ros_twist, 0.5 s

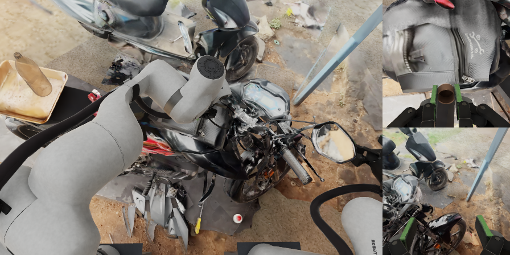R 349 -513 1219, 86 -2 -51, -1 -100 4, 91. L 495 -34 1066, 12 8 -99, -36 -93 -12, 28. Camera 72 1 1928, 40 -3 -92, -1 -100 2

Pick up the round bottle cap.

right_twist: {linear: {x: 0.000, y: 0.000, z: 0.000}, angular: {x: 0.00, y: 0.00, z: 0.00}}
right_gripper: {position: 0.091}
left_twist: {linear: {x: 0.000, y: 0.001, z: 0.000}, angular: {x: 0.00, y: 0.00, z: 0.00}}
left_gripper: {position: 0.000}
